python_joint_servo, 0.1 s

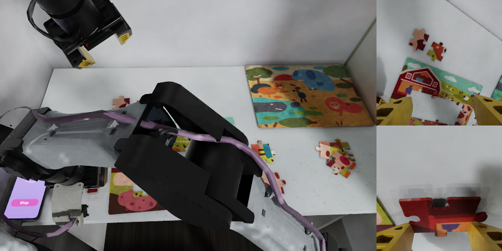R joints 69 134 105 -56 15 -112, 207 194 21, 28 0 -96, -2 100 -1, 49. L joints -18 92 97 -71 0 -49, 349 117 252, 38 -13 -92, 46 -84 30, 56. Camera -37 -8 571, 56 -4 -83, -5 -100 2
right.servo_j([1.211, 2.333, 1.831, -0.969, 0.270, -1.962])
right.gripper.move(0.049)
left.servo_j([-0.311, 1.614, 1.695, -1.237, 0.000, -0.854])
left.gripper.move(0.056)

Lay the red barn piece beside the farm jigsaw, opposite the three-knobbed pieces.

right.servo_j([1.212, 2.354, 1.850, -0.954, 0.273, -1.984])
right.gripper.move(0.044)
left.servo_j([-0.298, 1.610, 1.690, -1.231, 0.001, -0.803])
